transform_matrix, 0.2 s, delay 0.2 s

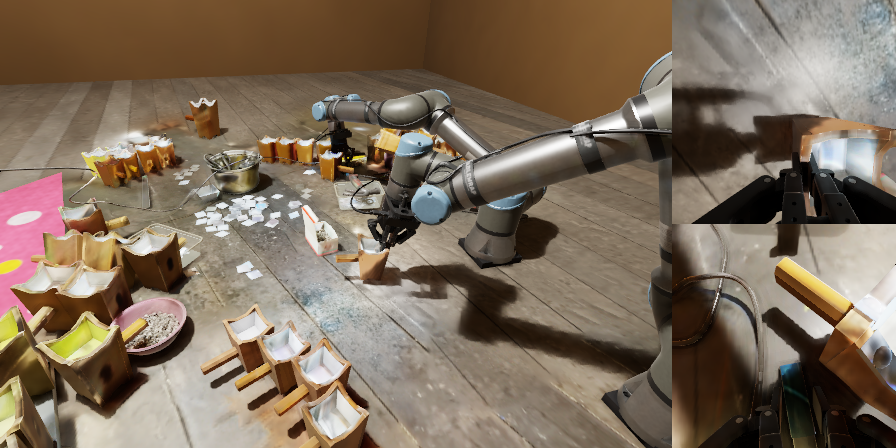R 295 -994 20, -6 40 -91, 100 4 -5, 34. L 371 -240 106, 14 -7 -99, 95 -26 16, 9. Camera 686 498 681, -20 -82 -53, -97 23 0
right matrix: -0.014 0.998 -0.062 0.295 0.916 0.038 0.400 -0.994 0.402 -0.051 -0.914 0.020; gripper: 0.034
left matrix: 0.267 0.953 0.143 0.371 0.963 -0.259 -0.073 -0.240 -0.033 0.157 -0.987 0.106; gripper: 0.009

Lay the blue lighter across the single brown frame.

right matrix: -0.032 0.999 -0.037 0.295 0.923 0.044 0.382 -0.994 0.383 -0.022 -0.923 0.018; gripper: 0.033
left matrix: 0.267 0.953 0.146 0.371 0.963 -0.256 -0.088 -0.239 -0.046 0.164 -0.985 0.098; gripper: 0.000
